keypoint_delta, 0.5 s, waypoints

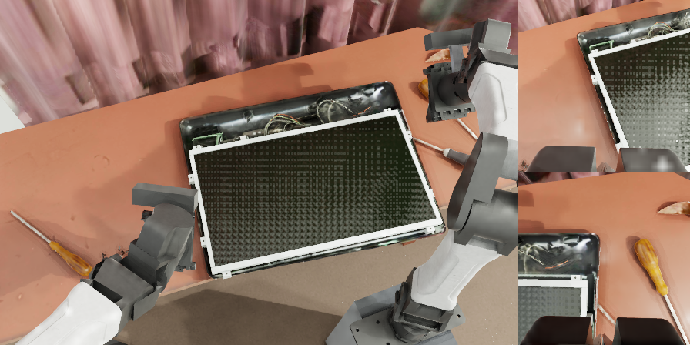R 332 874 543, -18 88 44, 97 9 21, 1. L -133 872 293, 12 69 71, 99 -2 -14, 0. Camera 973, 0 90 44, 100 0 0

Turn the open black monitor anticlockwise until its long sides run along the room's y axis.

R503507500500502497491502495 L501513498491507494491506494
